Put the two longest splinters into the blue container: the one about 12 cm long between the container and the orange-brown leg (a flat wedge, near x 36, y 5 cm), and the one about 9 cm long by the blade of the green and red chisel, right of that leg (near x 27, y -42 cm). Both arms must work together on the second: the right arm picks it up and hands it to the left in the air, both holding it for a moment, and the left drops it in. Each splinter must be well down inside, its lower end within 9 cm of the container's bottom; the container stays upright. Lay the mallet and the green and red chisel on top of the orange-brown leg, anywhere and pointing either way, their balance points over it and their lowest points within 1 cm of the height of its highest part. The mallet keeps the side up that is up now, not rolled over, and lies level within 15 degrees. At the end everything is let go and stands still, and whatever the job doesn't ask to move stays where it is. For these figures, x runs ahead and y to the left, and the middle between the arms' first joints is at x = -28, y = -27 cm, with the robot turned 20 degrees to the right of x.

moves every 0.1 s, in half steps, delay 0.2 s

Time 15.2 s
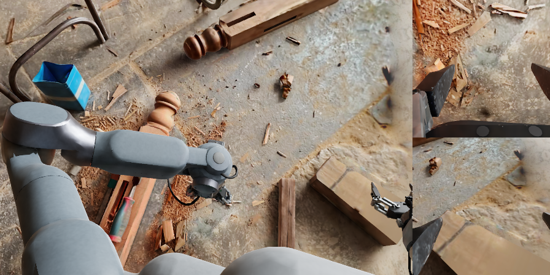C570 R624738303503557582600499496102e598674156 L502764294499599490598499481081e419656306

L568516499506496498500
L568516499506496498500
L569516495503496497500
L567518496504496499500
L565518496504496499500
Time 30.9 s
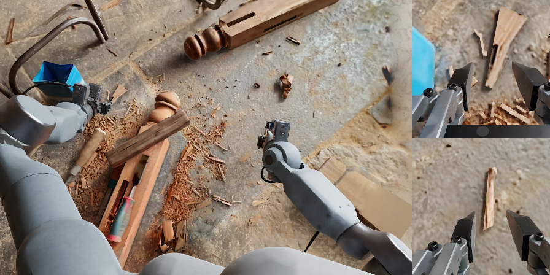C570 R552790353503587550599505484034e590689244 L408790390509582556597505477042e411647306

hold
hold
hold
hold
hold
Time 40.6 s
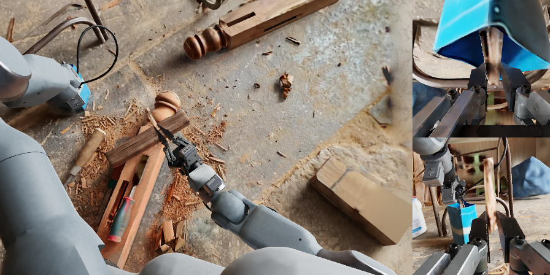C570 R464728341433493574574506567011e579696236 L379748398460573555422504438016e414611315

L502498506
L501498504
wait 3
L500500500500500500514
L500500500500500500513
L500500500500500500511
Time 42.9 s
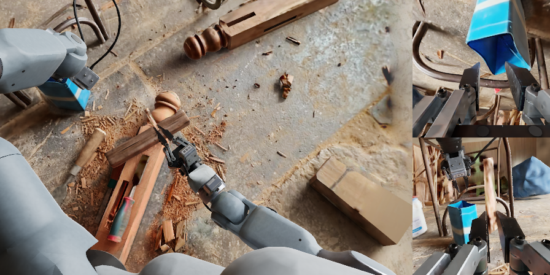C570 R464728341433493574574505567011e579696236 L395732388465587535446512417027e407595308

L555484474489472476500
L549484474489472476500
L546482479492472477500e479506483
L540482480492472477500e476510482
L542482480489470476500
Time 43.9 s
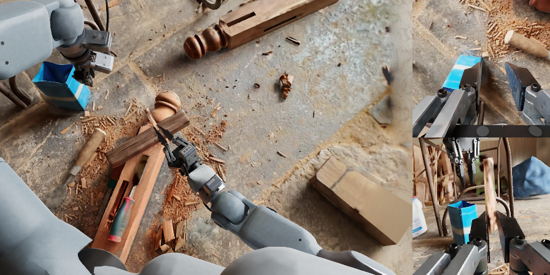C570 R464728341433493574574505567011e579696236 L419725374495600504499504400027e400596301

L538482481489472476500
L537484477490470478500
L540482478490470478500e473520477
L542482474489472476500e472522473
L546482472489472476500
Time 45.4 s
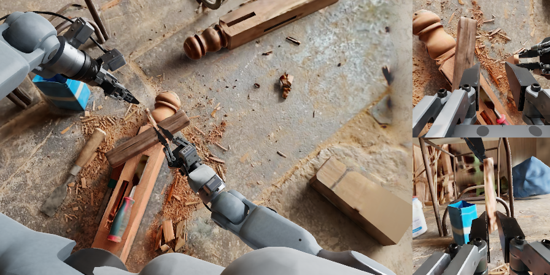C570 R464728341433493574574505567011e579696236 L455712352554584496558459430027e382609281

L518520482498496494500
L512524482
L510520483e504488505
L509516487e505484511
L506514490
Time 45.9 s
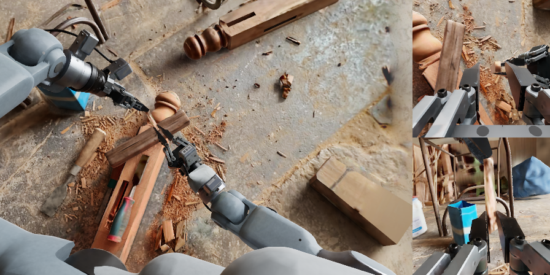C570 R464728341433493574574505567011e579696236 L459715348558582497559455433027e381610278

L506512492
L507510494
L504512493
L504512491
L502508493
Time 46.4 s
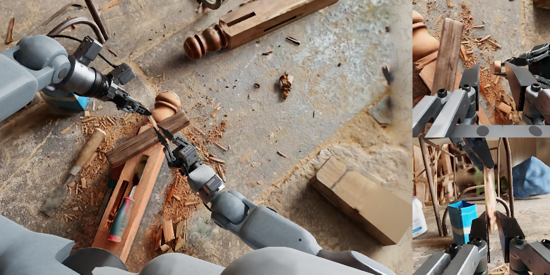C570 R464728341433493574574505567011e579696236 L460718347558582497559456433027e382608280

L505504495e504490507
L503502497e504490505
hold
hold
hold
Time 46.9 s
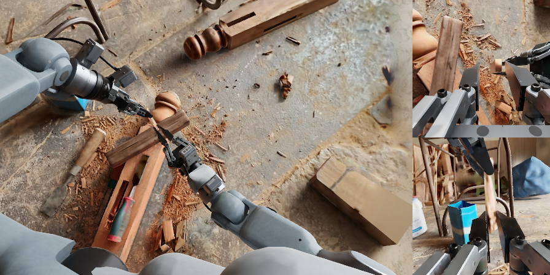C570 R464728341433493574574505567011e579696236 L460719346557582496559455433027e383607281

L501500498499500498473
L501500498499500498473
L499500498500498500482
hold
hold
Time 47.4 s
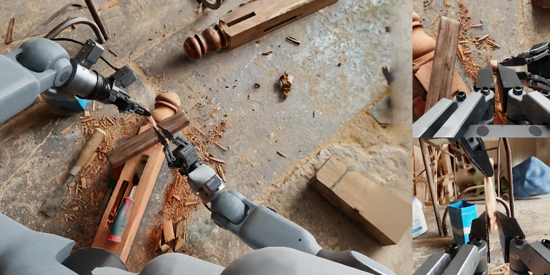C570 R464728341433493574574505567011e579696236 L461719346558581496559455433006e383607281

hold
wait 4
R501500502500500500523
R501500502500500500523
R501500502500500500520
R500502500500500500507
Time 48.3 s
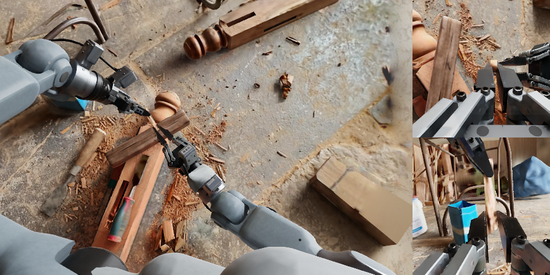C570 R464728341433493574574506567027e579696236 L460719346558582497560455433005e382607280

hold
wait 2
R511500487 L493482510
R523502473 L483464519
R538504464498504499500 L460472536
R543502461 L447492542
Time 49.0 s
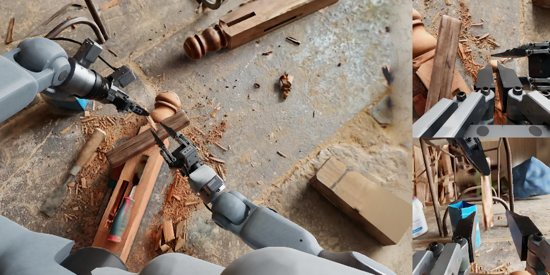C570 R466728339433493574574505567033e581696234 L459716347558582496559455433005e383607281

R545498462500506500500 L433510544e519478532
R552498469500508500500e532502450 L432518540e523478537
R550496471501508502500e527502447 L430520538502496506496
R554494479501510502500 L432520538502492508496
R557494480500512500537 L433520535505490509496
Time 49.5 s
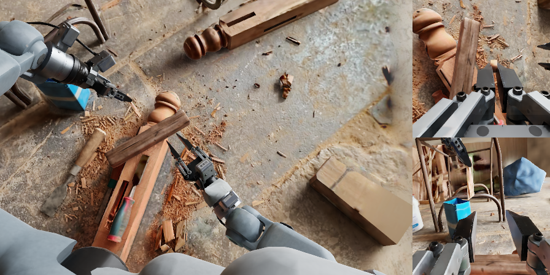C570 R478728331438494578578505563033e590695224 L445716357558582498560456433005e385604284

R557494480500512500537 L434518537505488511496
R553494481498510501527 L435518535506484513496
R553494481498508501509 L435518535508484512496
R544494486501506502500e518494460 L437514534508484512496
R536496488e510498462 L436512539508482514496
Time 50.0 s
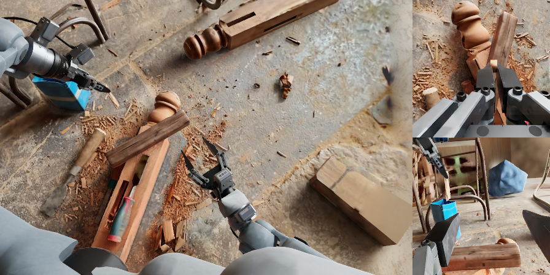C570 R492727327445494583583506555069e597694215 L429721366549587508571465439005e385605284

R526498491500504500500 L438510538510480514496
R523498494 L439510536511478516496
R515498494 L441508535511478516496
R513500494 L448506535511480516496
R507500496 L446506536511480516496
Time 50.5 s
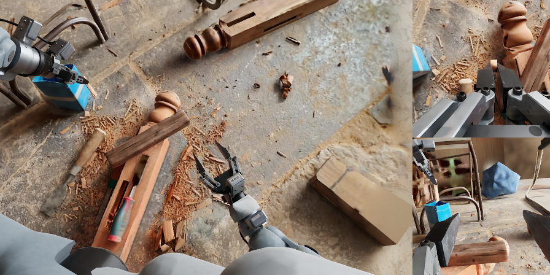C570 R498726325447493585584505553069e600693210 L412724375534591523585481451005e382607281

L446506536510480514496
Re494504485 L443506535510480514496
Re491504484 L437508534509482516496
L437506536508482514496e512490520
L438506538508484514496
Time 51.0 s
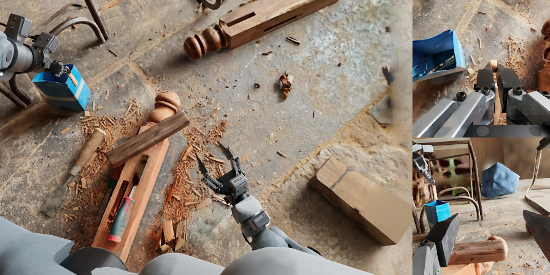C570 R499726325447494585585505553069e600693208 L396725384516592536594497467005e382608280

L435508535508486512496
L434508533506486513496
L431508536506486513496
L437508541505488511496
L446526530502492508496
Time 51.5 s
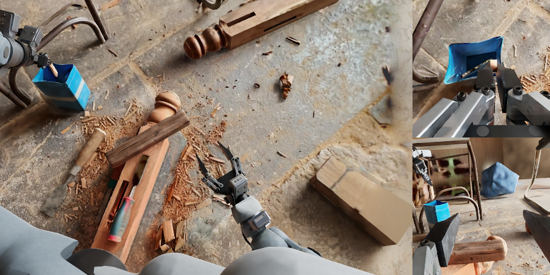C570 R499726325447493585585505553069e600693207 L381726394501590543598508480005e386607287

Re492504488 L458542522
Re490504486 L475558507
L484564500
L495568497
L498562499
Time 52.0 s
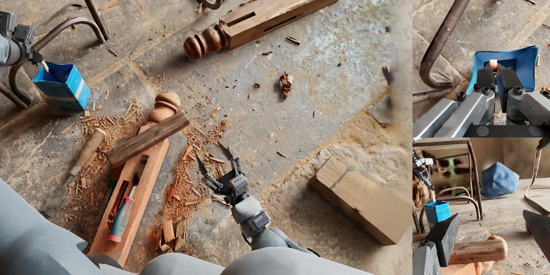C570 R499726324447493585585506553069e599693206 L373737399497589545598511484005e393611297

L497542497
L498534499e506528507
L501530502e505528505
L502530501
L502524501
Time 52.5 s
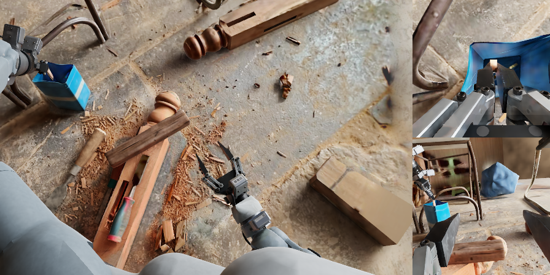C570 R499726325447493585585505553069e598693205 L373747398496590544598512484005e397618301

Re490504488 L500520500
Re490504488 L502518499
L502516501
L502514501
L502512501
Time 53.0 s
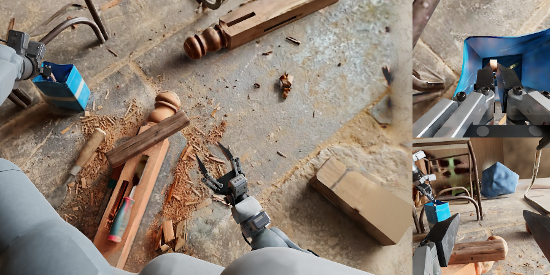C570 R499726324447493585585506553069e597694204 L373752398496590544598512484006e399622303

L501514502
L502510501
L502504501
hold
hold
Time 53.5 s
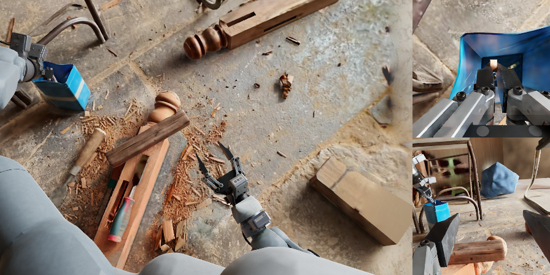C570 R499726325447493585585505553069e597694204 L373754398496590544598512484006e400624304

L502500501502502499514
L502500501502502499513
L501502498500500500511
L501502498
hold
hold
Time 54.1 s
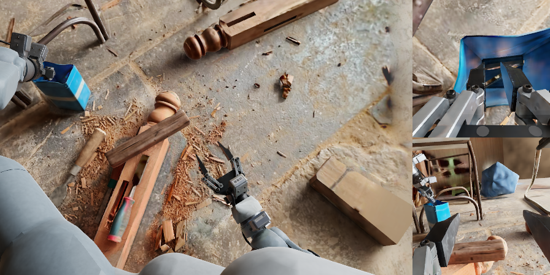C570 R499726324447493585585505553069e597694204 L373754398497589545598512483017e400623304

hold
L500482500
L500464500
L501440502
L504426501
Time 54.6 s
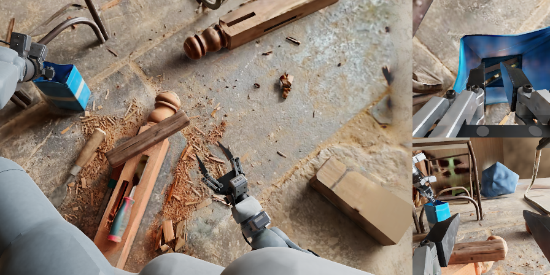C570 R499726324447493585585505553069e597694204 L373751398496589545598512483017e397620301

L505404505501500498540
L507392504501500498540
L508428508501500498540e467480455
L512474507501500498525e486500481
L509498502499500498513
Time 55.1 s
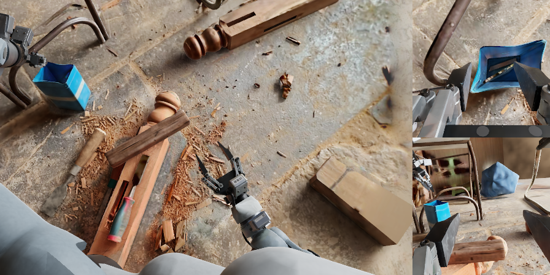C570 R499726324447493585585505553069e597694204 L372731398496590544598512483058e390611293

L501502498500500500505
hold
hold
hold
hold
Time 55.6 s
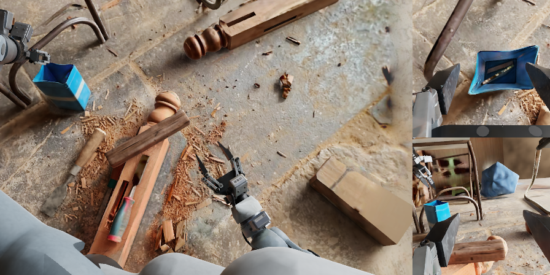C570 R499726324447493585585505553069e597694204 L373731398497589545598512483070e389611291

hold
hold
hold
hold
hold
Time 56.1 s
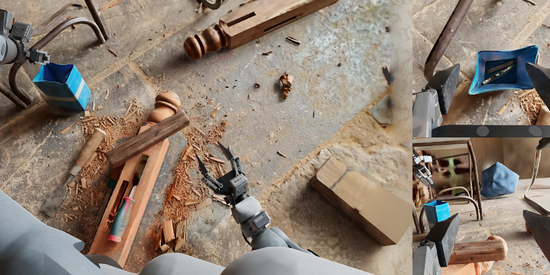C570 R499726324447493585585505553069e597694204 L373731398497589545598512483070e389611291

hold
hold
hold
hold
hold
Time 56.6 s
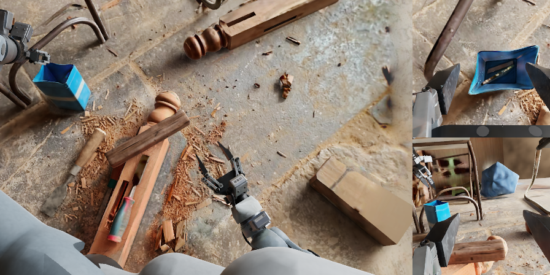C570 R499726324447493585585505553069e597694204 L373731398497589545598512483070e389611291

done
